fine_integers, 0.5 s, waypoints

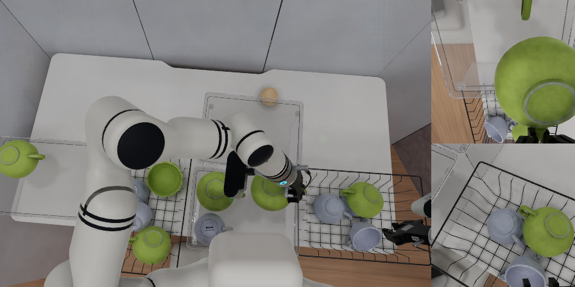R 173 -382 189, 13 19 -97, 51 -85 -10, 27. L 244 -136 246, -8 -49 -87, 100 -3 -7, 11. Camera 104 59 1032, 29 3 -96, 9 -100 0
17346,-38243,18876,-28773,-7842,-2565,2668,24351,-13643,24621,19793,19465,-5850,1122

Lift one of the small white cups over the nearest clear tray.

17106,-39945,17250,-30300,-7232,-839,2746,23245,-13923,21598,21169,18601,-4726,0
